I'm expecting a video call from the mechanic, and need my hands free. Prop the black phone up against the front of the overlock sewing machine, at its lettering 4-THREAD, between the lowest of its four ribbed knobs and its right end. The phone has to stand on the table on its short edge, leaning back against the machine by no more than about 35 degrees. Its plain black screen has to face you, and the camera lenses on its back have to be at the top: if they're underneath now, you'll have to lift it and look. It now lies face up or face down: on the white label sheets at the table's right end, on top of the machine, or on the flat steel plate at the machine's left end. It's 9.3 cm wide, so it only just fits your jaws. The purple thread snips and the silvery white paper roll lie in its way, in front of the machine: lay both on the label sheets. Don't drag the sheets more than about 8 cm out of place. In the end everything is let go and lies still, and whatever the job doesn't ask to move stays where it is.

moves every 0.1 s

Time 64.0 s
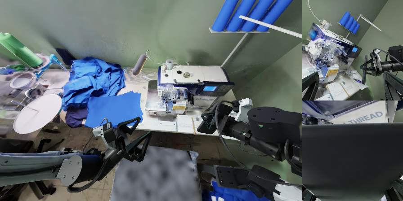C560 R566600287475571566591540491093 L495579274571482568548443434097

R521526517508503479490 L501506500
R516526525510503479490 L501505500
R515527521507503480490 L501504500
R514532521505503478490 L501503500
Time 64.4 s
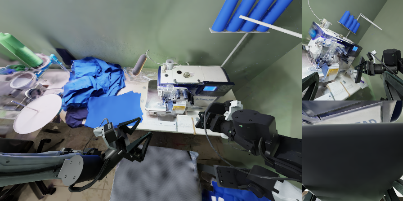C560 R569608294487566574596526493093 L495580274572482568549443434097

R510527525506503480490 L500502500
R509527525506504480490
R511523514502503483490
R511519512502503484490
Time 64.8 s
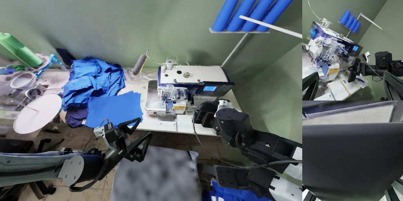C560 R569615301497562579599515492093 L495580274572483568549443434097

R509515513503503486490
R508516513502503486490
R509518509501502487490
R508515507501502488490
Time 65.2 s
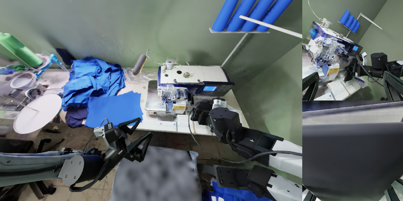C560 R569617306502558581599509492092 L495580274572483568549443434097

R508513506500502489490
R508513506500502489490
R507512506501502490490
R508513506501502490490
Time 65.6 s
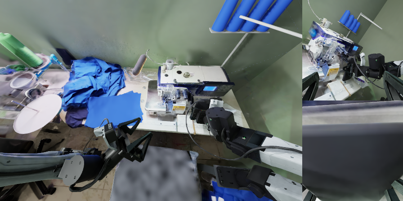C560 R569619308504556583600505491092 L495580274572483568549443434097

R508512503499502491490
R508510501498502492490
R508508500499502493490
R507507500499502494490
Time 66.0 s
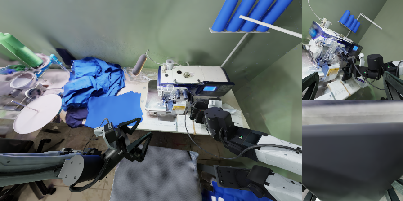C560 R569620308506556583600503491092 L495580274572483568549444434097

R507507500499502494490
R507507500498501494490
R506505500499501495490
R504503500499501497490
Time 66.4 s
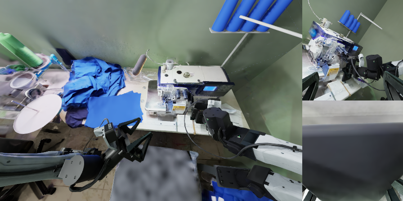C560 R570621309508556582600499491092 L495580274572483568549444434097

R503502500
R502501500
hold
hold
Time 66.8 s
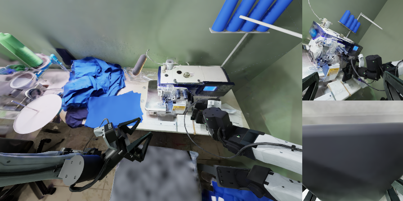C560 R571622309510556582599497490092 L495580274571483568549443434097

hold
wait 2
R499502501
R498505502
R498506501
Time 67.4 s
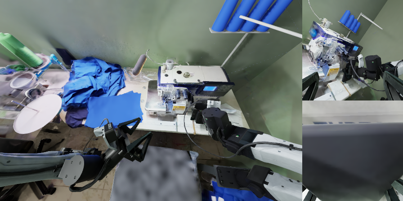C560 R571623309511557582599497490092 L495580274571483568549443434097

R499507501
R499508501
R500508500
R500509499
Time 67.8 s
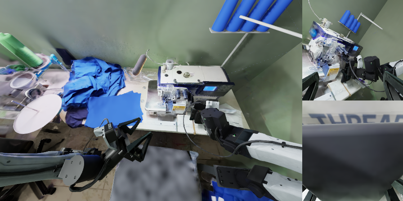C560 R571625309511556582599497489092 L495580274571483568549443434097

R500509499
R500508499
R500509499
R500509499
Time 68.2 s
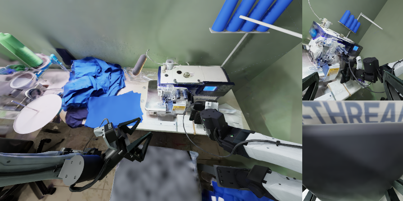C560 R571626309511556582599497489093 L495580274571483568549443434097

R500508499
R500500500500500500490
hold
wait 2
R500501502497500501490
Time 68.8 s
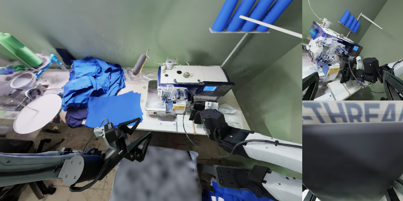C560 R571626310511556583599497489093 L495580274571483568549443434097

R500501504493500502490
R500502506491499502490
R499501507490499503490
R500500500500500500490
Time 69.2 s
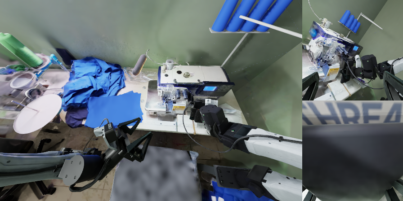C560 R572627310511562577599497488093 L495580274571483568549443434097

R500500500500500500490
R501500499
hold
R501500499500500500514
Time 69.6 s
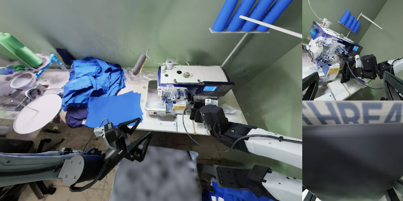C560 R572627310511563577599497489093 L495580274571483568549443434097

R501500499500500500507
R500500499500500500506
hold
hold
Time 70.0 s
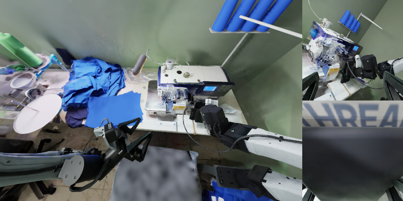C560 R572627310512562577599496488097 L495580274571483568549443434097

hold
R498496490
R497491482
R498478474
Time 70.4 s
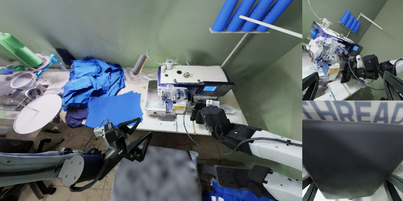C560 R573625306512564576599494489097 L495580274571483568549443434097

R499470470
R502458469503502503500
R502448470504503504500
R497456486506503506500
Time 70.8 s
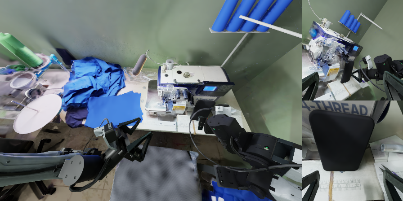C560 R576615294514566574599490491097 L495580274571483568549443434097

R492468501508503508500
R494486504505503505500
R495493503502501503500
R495493503502501502500
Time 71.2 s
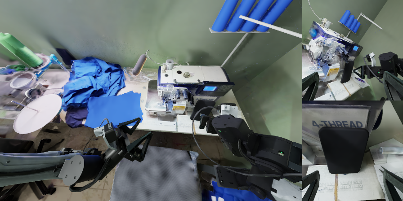C560 R575611294513563576599494488097 L495580274571483568549443434097

R495493503
R495494503
R496496502
R498499501
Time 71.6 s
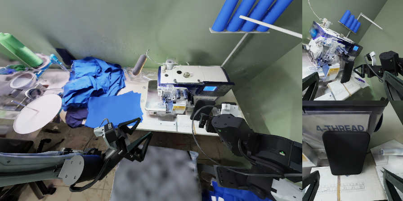C560 R574609294512562577599496488097 L495580274571483568549443434097

hold
hold
hold
hold
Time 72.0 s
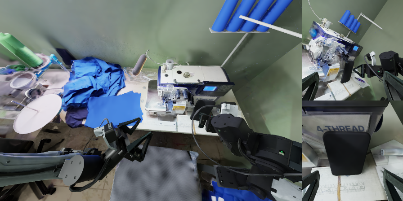C560 R574609295512562577599496487097 L495580274571483568549443434097

hold
hold
hold
hold
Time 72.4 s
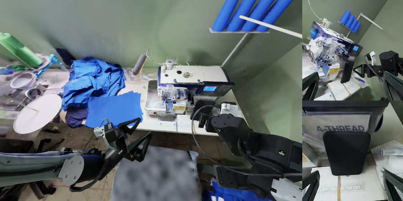C560 R574609295512562577599496487097 L495580274571483568549443434097

hold
hold
hold
hold
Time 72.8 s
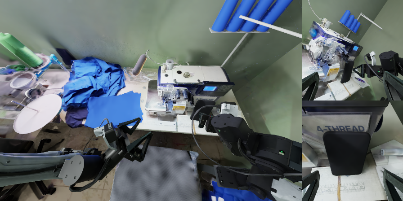C560 R574609295512562577599496487097 L495580274571483568549443434097

done
